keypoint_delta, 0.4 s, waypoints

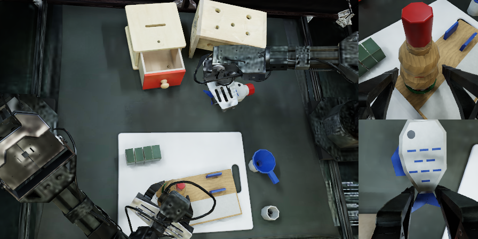R 244 791 354, 28 96 3, 29 -5 -96, 28. L 123 794 87, 44 54 72, 85 1 -53, 62. Camera 863, 16 93 33, 99 -17 0

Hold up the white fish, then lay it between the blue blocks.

R505456450452510447470505492 L467470467507496495502496503
